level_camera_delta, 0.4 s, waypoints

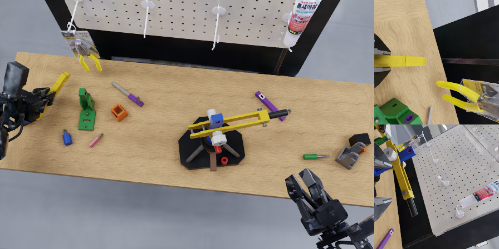R 251 833 192, -46 2 89, 80 44 40, 42. L -396 975 468, 32 71 63, 89 1 -46, 16. Camera 1164, 0 93 36, 100 0 0

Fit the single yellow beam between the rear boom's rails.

R500500500500500500501 L534426462487520496484
